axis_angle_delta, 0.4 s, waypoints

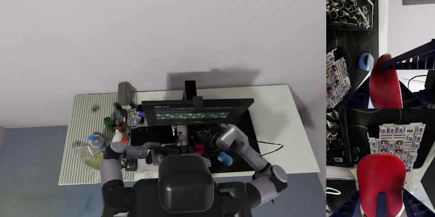R 262 -192 129, -2 25 -97, -99 -12 -1, 62. L 264 -194 122, 12 -96 -25, 3 -24 97, 37. Camera 59 27 1268, 40 0 -92, -5 -100 -2

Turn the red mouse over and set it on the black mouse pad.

right position: 0.0 -0.2 0.0; rotation: -0.24 0.04 0.97 0.8; gripper: 10.3
left position: 0.0 -0.2 0.2; rotation: -0.96 0.27 -0.08 0.5; gripper: 0.0
